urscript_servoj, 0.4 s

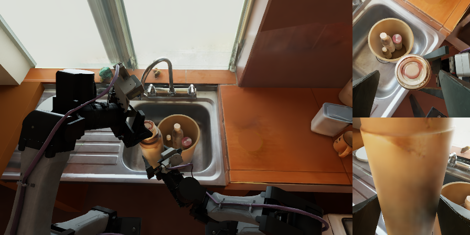R joints 69 74 19 64 32 -4, 215 71 216, 80 59 14, 60 -80 -2, 72. L joints -13 70 100 -71 37 22, 227 87 383, 46 -72 -52, -81 -58 8, 84. Camera -81 -29 872, 55 4 -83, 4 -100 -2
servoj([1.1968, 1.2976, 0.3397, 1.1207, 0.5589, -0.0655]) # right
rq_move(45) # right
servoj([-0.2238, 1.2157, 1.7485, -1.2427, 0.6404, 0.3822]) # left
rq_move(10) # left

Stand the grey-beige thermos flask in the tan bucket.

rq_move(165) # right
servoj([-0.2395, 1.1733, 1.6365, -1.1672, 0.6479, 0.3844]) # left
rq_move(8) # left
